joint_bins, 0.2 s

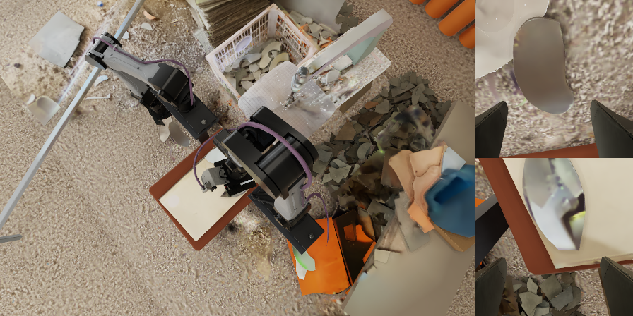R joints 90 112 28 -10 -20 -72, -25 -53 -105, -34 -6 -94, 30 94 -17, 73. L joints 107 191 75 28 4 30, -64 423 -410, 5 5 -100, 97 -23 4, 64. Camera -91 -108 747, 12 13 -98, 74 -68 0

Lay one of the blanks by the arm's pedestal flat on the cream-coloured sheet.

128 128 128 128 128 128 210 134 135 134 130 126 126 255
